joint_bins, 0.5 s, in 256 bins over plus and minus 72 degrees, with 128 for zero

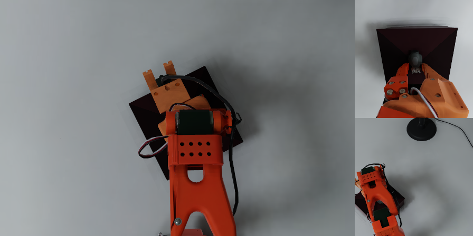R joints -2 2 14 74 -62, 198 3 66, 1 1 -100, -46 89 0, 21. Camera 190 33 606, 2 -2 -100, 2 -100 2

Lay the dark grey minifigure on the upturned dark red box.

126 126 124 134 127 75
